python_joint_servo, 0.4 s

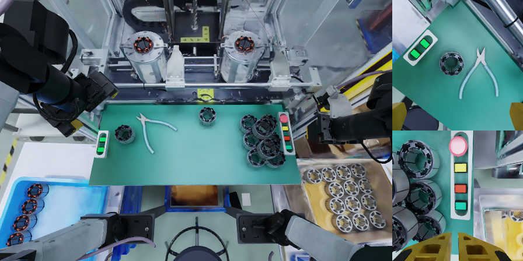R joints -29 83 66 -66 -12 -26, 256 -330 116, 22 12 -97, -1 -99 -12, 4. L joints -1 85 88 -81 -5 -46, 290 243 204, 22 9 -97, 72 -69 10, 91. Camera 92 0 591, 34 0 -94, 0 -100 0
right.servo_j([-0.504, 1.443, 1.158, -1.149, -0.206, -0.462])
right.gripper.move(0.004)
left.servo_j([-0.013, 1.483, 1.540, -1.412, -0.083, -0.810])
left.gripper.move(0.091)

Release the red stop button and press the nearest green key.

right.servo_j([-0.497, 1.491, 0.921, -0.898, -0.202, -0.455])
right.gripper.move(0.000)
